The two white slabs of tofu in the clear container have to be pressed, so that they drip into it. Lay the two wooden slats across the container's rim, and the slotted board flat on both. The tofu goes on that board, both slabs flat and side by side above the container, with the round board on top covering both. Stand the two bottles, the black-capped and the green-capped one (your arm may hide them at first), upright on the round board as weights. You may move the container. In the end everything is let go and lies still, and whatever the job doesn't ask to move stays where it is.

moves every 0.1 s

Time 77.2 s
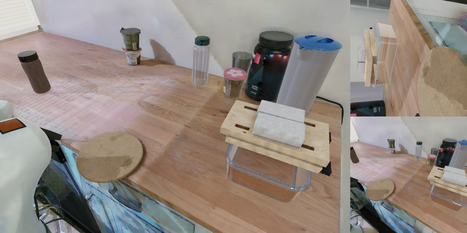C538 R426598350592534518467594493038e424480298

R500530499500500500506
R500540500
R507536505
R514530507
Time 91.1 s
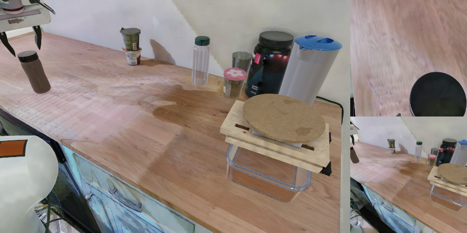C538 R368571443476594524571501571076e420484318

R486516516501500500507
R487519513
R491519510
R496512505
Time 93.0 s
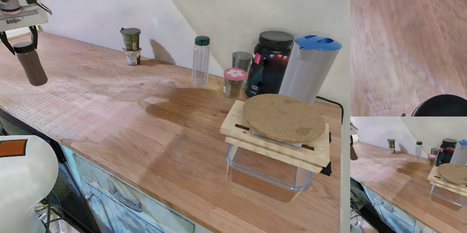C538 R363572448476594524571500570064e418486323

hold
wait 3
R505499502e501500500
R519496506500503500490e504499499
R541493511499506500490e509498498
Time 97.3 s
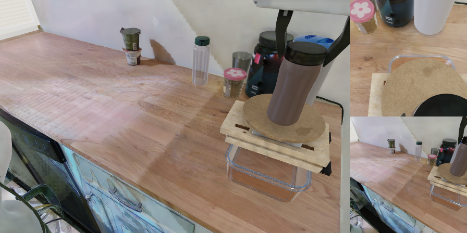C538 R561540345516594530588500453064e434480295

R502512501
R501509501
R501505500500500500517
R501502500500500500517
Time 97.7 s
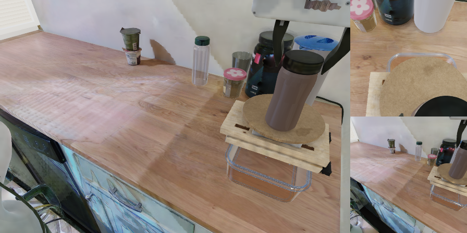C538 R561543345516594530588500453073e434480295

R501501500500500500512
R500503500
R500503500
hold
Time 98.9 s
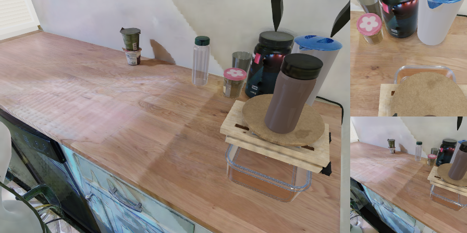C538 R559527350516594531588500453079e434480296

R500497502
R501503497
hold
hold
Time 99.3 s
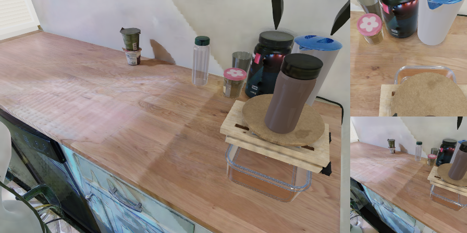C538 R560527350516594530588500453079e435480297

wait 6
R501503513e503500502
R501513547500496500500e514502509
R497526593499491500500e528505521
R487539629499488500500e537510535
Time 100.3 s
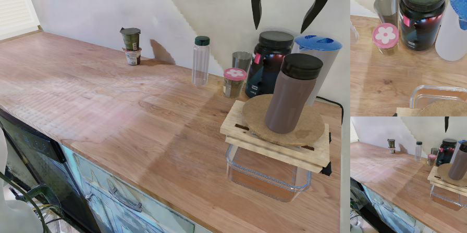C538 R556535378513594531592500462079e441482303

R469544644500487500500e535514544
R449544642500487500500e525517549
R437542628500488499500e514518551
R437536604501489499500e506517545
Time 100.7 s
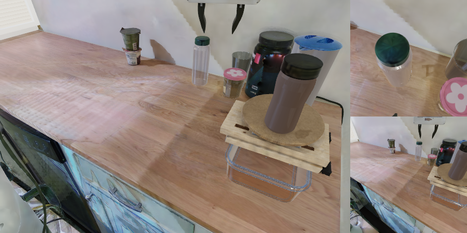C538 R532553435506594534598500481079e450488320

R457526565501494500500e503513530
R494506514e503505508
R507495494
R500498498
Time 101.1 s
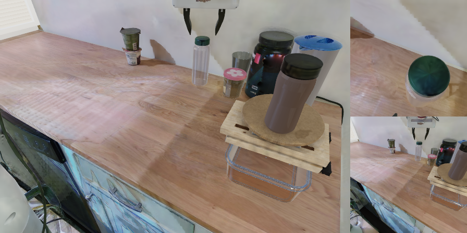C538 R527557444506594534599500484079e451491326

R497502503
R501501501
hold
hold
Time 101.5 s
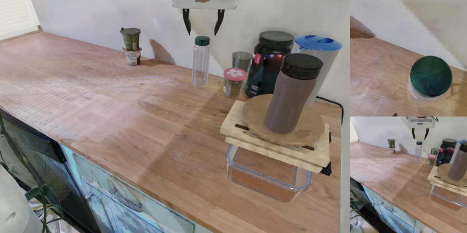C538 R526557444505594534599500484079e451491326

hold
hold
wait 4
R502507514
R504513527
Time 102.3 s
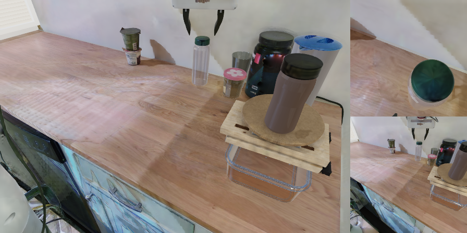C538 R527559448505594534599501484079e452492328

R504515529
R505516523
R504515520
R503519518
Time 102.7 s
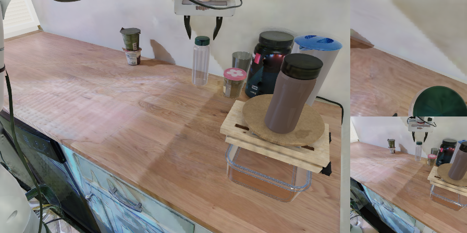C538 R528566458504594534599501485079e456499337

R503519514
R502512506
R501508503
R500504502500500499463
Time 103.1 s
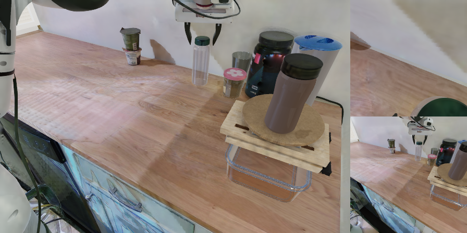C538 R529572461505594534599501484072e458502340

R501502501500500499462
R500499500500500499478
R500499500500500500486
R500499500500500500486
R500499500500500500486
R501487499
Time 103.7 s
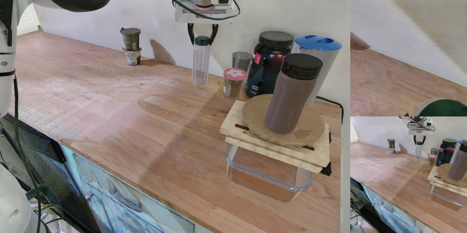C538 R529572461505594534599500485057e458502340

R501475498
R503466491
R504466486
R509467479
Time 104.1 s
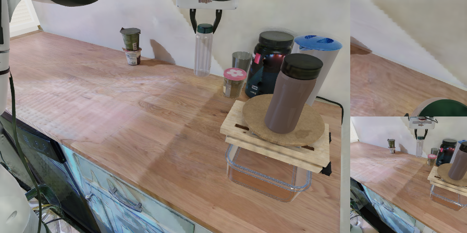C538 R531558457505594534599500484057e457499337

R511466474
R512463470
R511462470
R505478483
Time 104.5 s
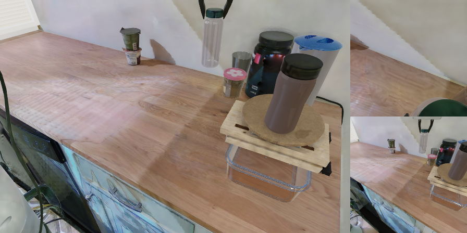C538 R536543445505594534599500484057e456495331

R500495496
R498505504
R500502503
R501498499
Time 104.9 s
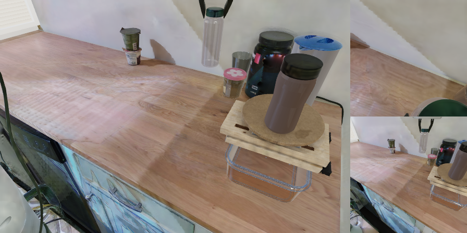C538 R536543445505594534599501485057e456495331

hold
hold
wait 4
R512495485500502500490e501497494
R541482444500508500490e501489477
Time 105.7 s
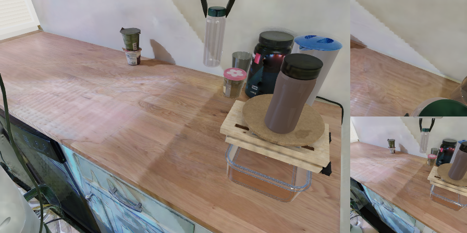C538 R540541440506594534598500481057e456493327

R568467391499514500490e499480456
R571458355500517500490e490476444
R551461355500516500490e481478448
R528472382500514500490e478485462
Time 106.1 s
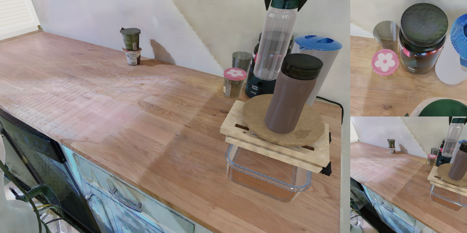C538 R566525382515594531590500456057e452485308

R512485429500509501490e485492480
R503496478e494498494
R500502504
R501502505
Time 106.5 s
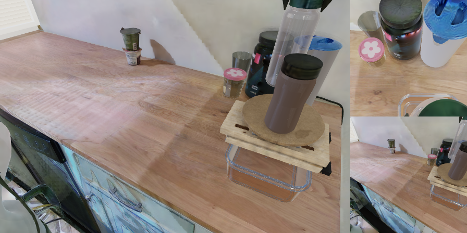C538 R567522370516594530588501452057e449484304

R503500499
hold
hold
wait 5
R504509490
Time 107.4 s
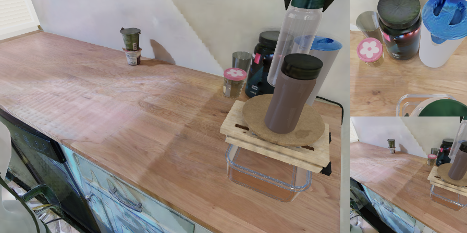C538 R568523370516594530588500452057e449484304

R509518480
R508523480
R502519490
R497513499
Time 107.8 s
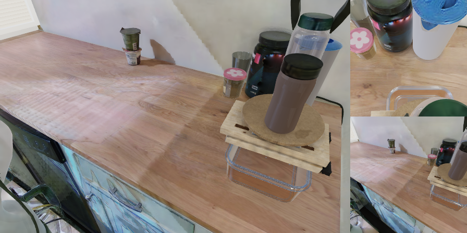C538 R571531363516594530588500452057e449484303

R498511499
R499509499
R499508499
R499503499501499500524
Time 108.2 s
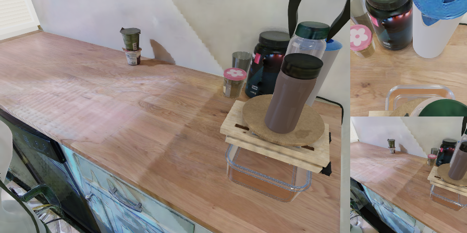C538 R571535363516594530588500452061e448483303

R498501499501499500524
R498500499501500500515
R498501499
R498501500
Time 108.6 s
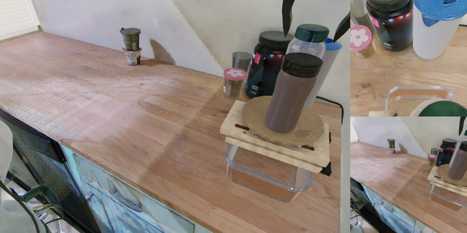C538 R571535363516594531588500453079e448483303

R498501500
hold
R499487499
R499475499
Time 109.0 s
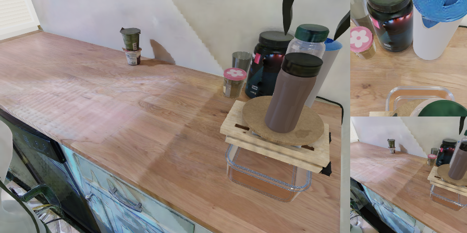C538 R571531363517594531588500453079e447483302

R493464497
R489465495
R482464491
R477462488
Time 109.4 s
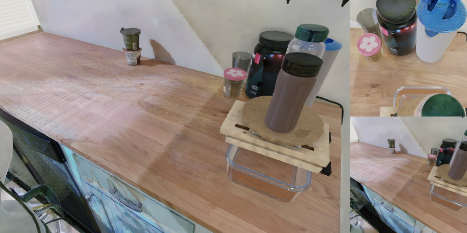C538 R565516361516594531588500453079e445482301

R485477492
R496495497
R505507501
R503503501
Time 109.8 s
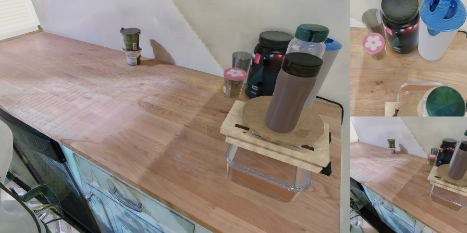C538 R563513359516594531588501453079e443482301

R499498500
hold
hold
hold
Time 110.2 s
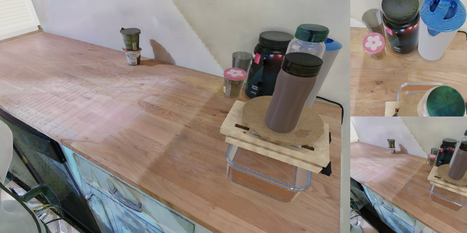C538 R563512359516594531588501453079e443482300

hold
hold
hold
hold
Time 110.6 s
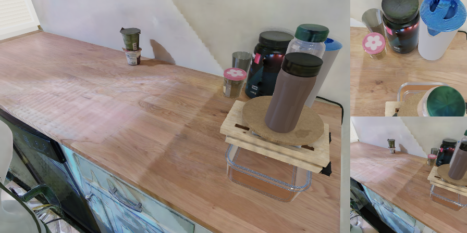C538 R563512359516594531588501453079e443482301

hold
hold
hold
hold
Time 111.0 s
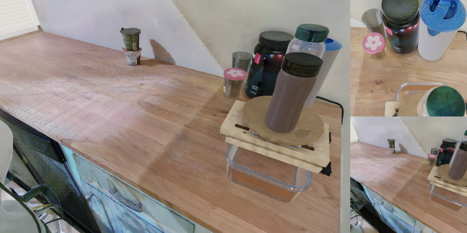C538 R563512359516594531588501452079e443482301

hold
hold
hold
hold
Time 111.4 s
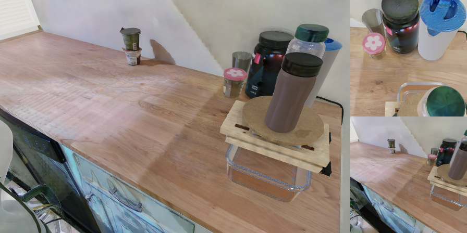C538 R563512359516594531588501452079e443482301

done
